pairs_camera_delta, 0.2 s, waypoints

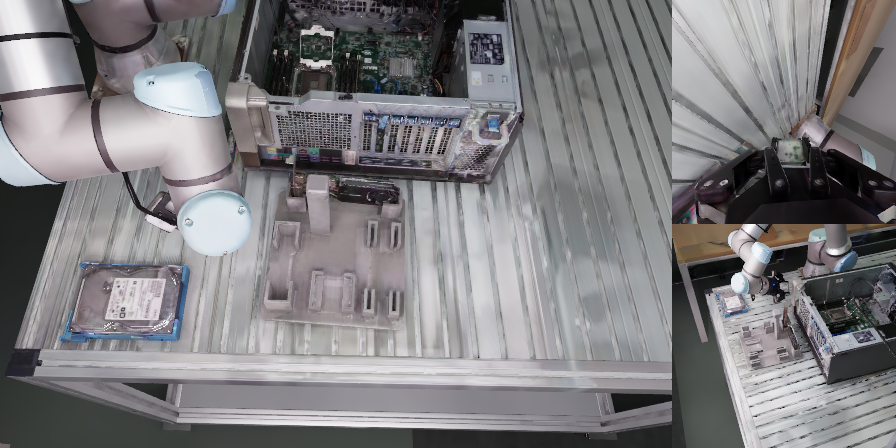R -245 -131 774, -39 -42 82, -68 -47 -56, 44. Camera 700, 0 -46 -89

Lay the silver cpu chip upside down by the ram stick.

position x=-10 y=-7 z=+20 rotation rx=+4.5 ry=+15.8 rz=-9.8 grip=-40
